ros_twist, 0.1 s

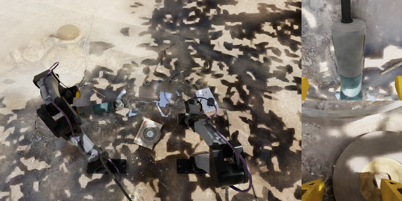R 250 -205 23, 40 -2 -91, -4 -100 0, 57. L 310 405 112, 2 -21 -98, 99 16 -2, 93. Camera -104 -17 926, 47 2 -88, 0 -100 -2

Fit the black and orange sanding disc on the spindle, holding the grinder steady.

right_twist: {linear: {x: 0.000, y: -0.002, z: -0.023}, angular: {x: 0.00, y: 0.00, z: 0.00}}
right_gripper: {position: 0.057}
left_twist: {linear: {x: 0.000, y: 0.000, z: 0.000}, angular: {x: 0.00, y: 0.00, z: 0.00}}
left_gripper: {position: 0.093}
